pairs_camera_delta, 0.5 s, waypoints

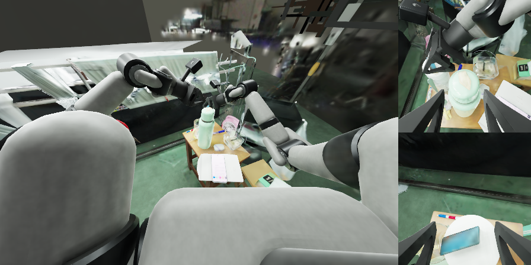R 54 -159 653, -61 9 79, 73 -33 60, 64. L 3 -141 460, 68 7 73, 55 60 -58, 44. Base. Camera 556, 2 -70 -71

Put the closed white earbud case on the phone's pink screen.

R: position x=+28 y=-15 z=-40 rotation rx=+0.3 ry=+0.6 rz=+0.5 grip=+1 | L: position x=+0 y=+0 z=+0 rotation rx=+0.0 ry=+0.0 rz=+0.0 grip=+1 | base forward=+0 left=+0 turn_left=+0.0
